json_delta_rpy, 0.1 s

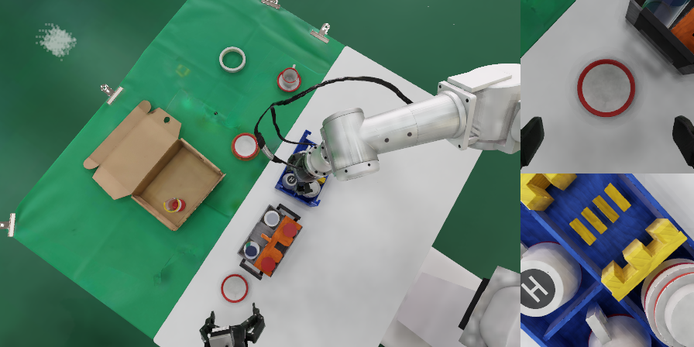R 375 -65 52, 10 13 -99, -77 64 1, 55. L 316 341 100, 23 -25 -94, -71 -70 1, 108. Camera 402 84 886, 8 -13 -99, -83 -55 0

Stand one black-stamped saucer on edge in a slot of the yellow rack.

{"right": {"position": {"x": -0.6, "y": -0.3, "z": 8.5}}, "left": {"position": {"x": 2.9, "y": -2.0, "z": -7.3}, "grip": 0.92}}
